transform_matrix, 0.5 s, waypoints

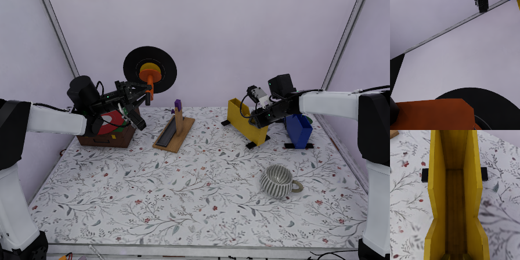R 513 -209 120, 57 34 -74, 54 -84 2, 39. L 444 166 298, 37 -92 13, 46 6 -88, 20. Camera -166 -6 654, 76 3 -65, 3 -100 -2
right matrix: 0.617 0.539 0.573 0.513 0.414 -0.842 0.345 -0.209 0.669 0.025 -0.743 0.120; gripper: 0.039
left matrix: -0.806 0.463 0.369 0.444 -0.386 0.060 -0.920 0.166 -0.449 -0.884 0.130 0.298; gripper: 0.020

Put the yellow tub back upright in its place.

right matrix: 0.504 0.740 0.445 0.457 0.555 -0.672 0.490 -0.145 0.662 0.001 -0.750 0.108; gripper: 0.000
left matrix: -0.806 0.459 0.373 0.444 -0.389 0.063 -0.919 0.166 -0.445 -0.886 0.128 0.299; gripper: 0.000
